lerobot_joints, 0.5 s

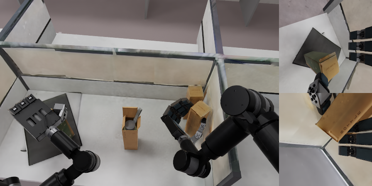R joints -9 93 -61 -93 17 76 17, 518 -278 189, 54 -74 40, -79 -61 -7, 46, tips -109 -58 136, -123 -128 133, -87 -133 133, -62 -150 127. L joints -93 -87 -60 96 -79 103 -72, 414 351 244, 14 7 -99, -7 100 6, 90, tips -109 51 140, -141 152 136, -115 172 136, -90 191 128. Camera 1 -61 1032, 59 5 -81, 9 -100 0
{"right_j1.pos": -9.3, "right_j2.pos": 93.0, "right_j3.pos": -60.8, "right_j4.pos": -92.5, "right_j5.pos": 17.1, "right_j6.pos": 75.9, "right_j7.pos": 17.4, "right_grip.pos": 40, "right_thumb_x.pos": -109.3, "right_thumb_y.pos": -58.2, "right_thumb_z.pos": 136.0, "right_index_x.pos": -122.9, "right_index_y.pos": -128.5, "right_index_z.pos": 133.0, "right_middle_x.pos": -86.8, "right_middle_y.pos": -133.4, "right_middle_z.pos": 132.7, "right_ring_x.pos": -61.9, "right_ring_y.pos": -150.3, "right_ring_z.pos": 126.7, "left_j1.pos": -93.1, "left_j2.pos": -86.8, "left_j3.pos": -59.5, "left_j4.pos": 96.2, "left_j5.pos": -79.0, "left_j6.pos": 102.8, "left_j7.pos": -72.5, "left_grip.pos": 79, "left_thumb_x.pos": -109.5, "left_thumb_y.pos": 51.0, "left_thumb_z.pos": 140.0, "left_index_x.pos": -141.2, "left_index_y.pos": 152.0, "left_index_z.pos": 135.9, "left_middle_x.pos": -115.4, "left_middle_y.pos": 171.7, "left_middle_z.pos": 135.5, "left_ring_x.pos": -90.5, "left_ring_y.pos": 191.0, "left_ring_z.pos": 127.5}

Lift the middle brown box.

{"right_j1.pos": -6.7, "right_j2.pos": 93.7, "right_j3.pos": -58.6, "right_j4.pos": -95.5, "right_j5.pos": 19.0, "right_j6.pos": 77.7, "right_j7.pos": 15.5, "right_grip.pos": 39, "right_thumb_x.pos": -109.3, "right_thumb_y.pos": -57.9, "right_thumb_z.pos": 136.2, "right_index_x.pos": -123.4, "right_index_y.pos": -129.1, "right_index_z.pos": 132.8, "right_middle_x.pos": -86.8, "right_middle_y.pos": -133.4, "right_middle_z.pos": 132.7, "right_ring_x.pos": -62.1, "right_ring_y.pos": -150.5, "right_ring_z.pos": 126.7, "left_j1.pos": -93.1, "left_j2.pos": -86.8, "left_j3.pos": -59.5, "left_j4.pos": 96.2, "left_j5.pos": -79.0, "left_j6.pos": 102.8, "left_j7.pos": -72.5, "left_grip.pos": 78, "left_thumb_x.pos": -109.4, "left_thumb_y.pos": 51.1, "left_thumb_z.pos": 140.0, "left_index_x.pos": -141.2, "left_index_y.pos": 152.0, "left_index_z.pos": 135.9, "left_middle_x.pos": -114.7, "left_middle_y.pos": 170.8, "left_middle_z.pos": 135.7, "left_ring_x.pos": -90.3, "left_ring_y.pos": 190.7, "left_ring_z.pos": 127.6}
